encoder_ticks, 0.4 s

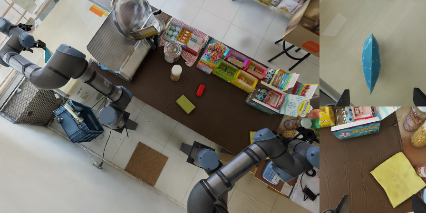R joints -120 -62 -115 -78 94 -13, 251 -619 333, 25 -7 -96, -29 -96 0, 87. L joints -8 -120 -77 -72 90 48, 229 1002 151, 1 0 -100, 55 -83 0, 88. Camera 12 -10 1330, 15 6 -99, 39 -92 0
678,1339,745,1155,3113,1899,87,1957,681,1170,1225,3068,2597,88

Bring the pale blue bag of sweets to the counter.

678,1339,745,1155,3113,1899,88,1961,633,1208,1228,3073,2584,88
